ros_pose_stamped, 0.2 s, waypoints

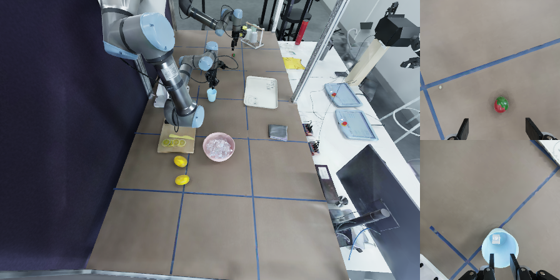R 326 -19 130, -1 0 -100, 70 -72 0, 29. L 515 645 77, -1 1 -100, -33 -94 -1, 88. Camera 382 -1137 1019, -4 57 -82, 100 6 -1
right_pose: {position: {x: 0.3259, y: -0.0192, z: 0.1298}, orientation: {x: -0.927, y: -0.376, z: 0.003, w: 0.001}}
right_gripper: {position: 0.0288}
left_pose: {position: {x: 0.5154, y: 0.6446, z: 0.0774}, orientation: {x: -0.986, y: 0.166, z: 0.005, w: 0.006}}
left_gripper: {position: 0.0878}

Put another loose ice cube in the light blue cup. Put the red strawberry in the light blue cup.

right_pose: {position: {x: 0.3259, y: -0.0193, z: 0.1297}, orientation: {x: -0.927, y: -0.376, z: 0.003, w: 0.001}}
right_gripper: {position: 0.0285}
left_pose: {position: {x: 0.5163, y: 0.6207, z: 0.0643}, orientation: {x: -0.983, y: 0.183, z: 0.003, w: -0.001}}
